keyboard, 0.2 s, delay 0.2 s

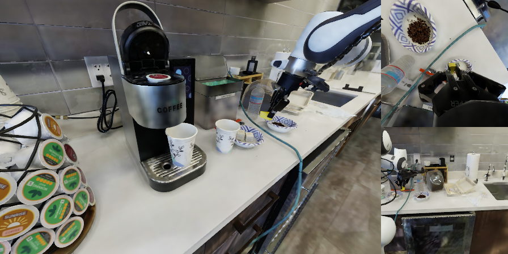R 342 256 574, -20 98 5, -26 0 -96, 22. Camera 379, 2 50 87, 100 -3 0

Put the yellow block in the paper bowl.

> a22 f15 s15 x22
